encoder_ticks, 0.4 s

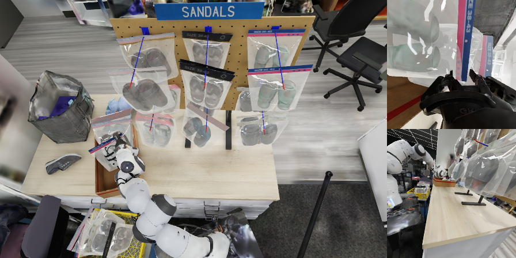R joints -137 -49 151 -89 12 193 99, 845 288 177, 87 13 -47, 46 12 88, 55. Camera 10 -1 1447, 48 -12 -87, -35 -94 -6
489,1491,3767,1034,2182,4239,3180,55

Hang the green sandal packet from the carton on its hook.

456,1477,3798,1071,2169,4219,3176,11
